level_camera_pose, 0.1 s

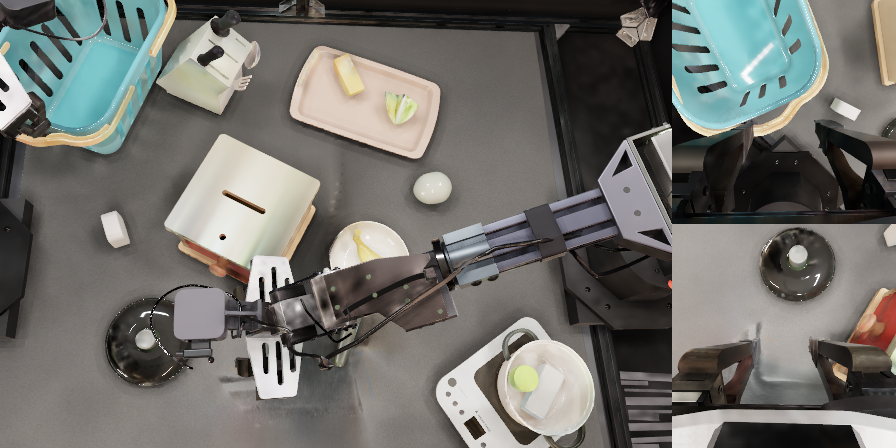R -48 683 71, -44 90 -6, -10 2 99, 44. L -302 593 314, 11 99 13, 74 1 -67, 52. Camera 781, 9 95 30, 100 -10 0
R488671268456590494490502599044 L425648329511599513574501433052

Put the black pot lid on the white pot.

R479675269456589493485500599045
